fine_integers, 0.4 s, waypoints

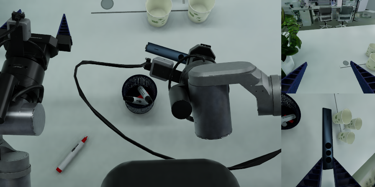R 422 -131 193, 53 3 -85, 83 -22 51, 24. L 535 226 234, 95 -13 -27, -14 -99 0, 103. Camera 114 6 1129, 24 -1 -97, -3 -100 0
42177,-13141,19338,21427,17201,6404,2410,53526,22562,23404,24339,-1714,18467,10340

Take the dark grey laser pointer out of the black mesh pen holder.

41727,-13952,12816,27158,9273,7917,0,53526,22562,23404,24339,-1714,18467,10340
